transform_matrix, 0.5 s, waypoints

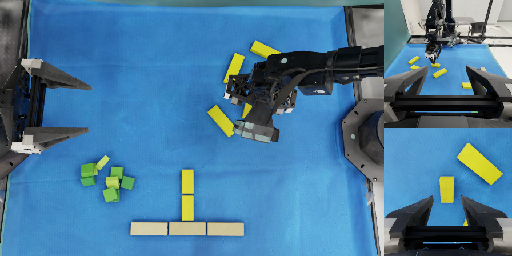R 83 -153 49, 0 1 -100, 22 97 1, 48. L 0 181 278, 0 -99 -10, -100 -1 1, 68. Camera -158 8 801, 23 -2 -97, 0 -100 2
right matrix: -0.975 0.223 0.004 0.083 0.223 0.975 0.006 -0.153 -0.002 0.006 -1.000 0.049; gripper: 0.048
left matrix: 0.011 -1.000 0.004 0.000 -0.103 -0.005 -0.995 0.181 0.995 0.011 -0.103 0.278; gripper: 0.068

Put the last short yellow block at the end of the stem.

right matrix: -0.972 0.236 0.000 0.084 0.236 0.972 0.005 -0.154 0.002 0.005 -1.000 0.013
left matrix: 0.012 -1.000 0.004 0.000 -0.101 -0.005 -0.995 0.181 0.995 0.012 -0.101 0.278
